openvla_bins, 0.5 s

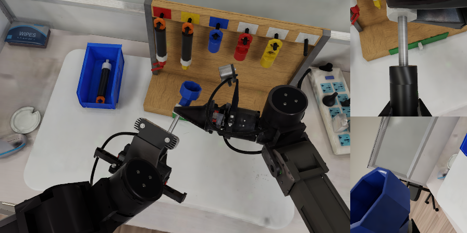R 11 -9 582, -96 -20 20, 19 8 98, 26. L -34 74 582, 36 -33 87, 87 45 -19, 24. Camera 817, 0 -41 -91

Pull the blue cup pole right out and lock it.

136 113 128 128 128 128 0 128 128 128 128 128 127 0
